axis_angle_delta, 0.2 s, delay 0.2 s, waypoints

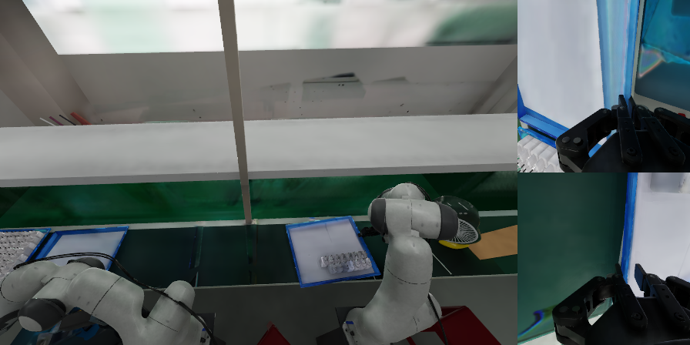R 422 -538 32, 11 47 -88, -8 88 46, 24. L 186 1155 43, 42 4 -91, -91 -2 -42, 7. Camera -100 75 1142, 69 -2 -72, -3 -100 -1

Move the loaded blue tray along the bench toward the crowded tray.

right position: -0.6 -0.2 -0.4; rotation: -0.52 0.61 0.59 1.1; gripper: 2.4
left position: 0.0 0.1 -0.1; rotation: -0.42 -0.05 0.90 0.1; gripper: 0.0
